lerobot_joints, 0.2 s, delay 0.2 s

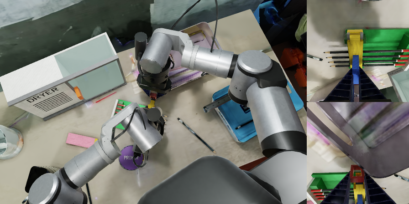R joints -64 -42 57 -71 -79 81 -5, 396 -152 44, -9 11 -99, -73 -68 0, 28. L joints -64 18 -64 -95 46 82 -129, 332 -90 68, 16 -17 -97, 73 69 0, 12. Camera 172 -11 982, 21 -13 -97, -53 -85 0
{"right_j1.pos": -63.9, "right_j2.pos": -41.5, "right_j3.pos": 56.9, "right_j4.pos": -70.5, "right_j5.pos": -79.2, "right_j6.pos": 81.2, "right_j7.pos": -4.7, "right_grip.pos": 27, "left_j1.pos": -64.3, "left_j2.pos": 18.4, "left_j3.pos": -64.4, "left_j4.pos": -95.4, "left_j5.pos": 46.5, "left_j6.pos": 82.3, "left_j7.pos": -128.7, "left_grip.pos": 12}

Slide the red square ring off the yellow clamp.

{"right_j1.pos": -66.8, "right_j2.pos": -35.4, "right_j3.pos": 57.6, "right_j4.pos": -60.0, "right_j5.pos": -78.9, "right_j6.pos": 80.4, "right_j7.pos": -9.0, "right_grip.pos": 16, "left_j1.pos": -60.0, "left_j2.pos": 24.0, "left_j3.pos": -65.8, "left_j4.pos": -106.6, "left_j5.pos": 39.5, "left_j6.pos": 79.3, "left_j7.pos": -132.9, "left_grip.pos": 0}
